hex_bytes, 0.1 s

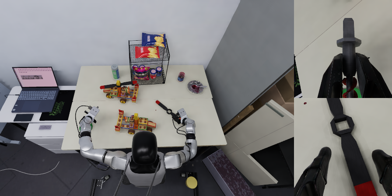R 253 1120 534, -39 64 66, 87 1 50, 51. L -376 1060 528, 1 63 77, 81 45 -38, 16. Camera 1169, 1 85 53, 100 -2 0

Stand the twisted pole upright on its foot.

80080080080080080060D8007EE7D47E67DE8D6FFF
